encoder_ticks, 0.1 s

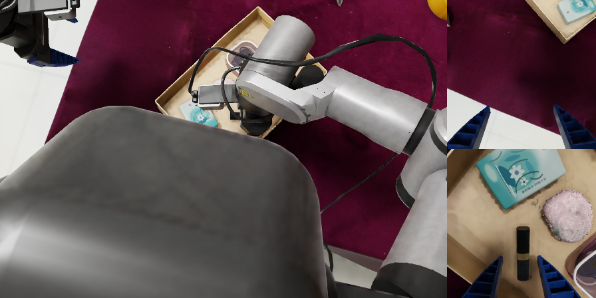R joints -63 -34 73 -92 117 -75 58, 318 -49 44, -3 10 -99, 97 23 -1, 40. L joints -11 74 -10 -106 -89 -69 -37, 344 295 162, 16 -42 -89, -93 -36 0, 72. Camera 90 -53 949, 16 4 -99, 25 -97 0
1333,1659,2876,999,3374,1200,2709,40,1927,2885,1933,843,1030,1260,1623,72

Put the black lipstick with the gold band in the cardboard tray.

1267,1568,2868,892,3295,1170,2740,40,1927,2885,1933,843,1030,1260,1623,74
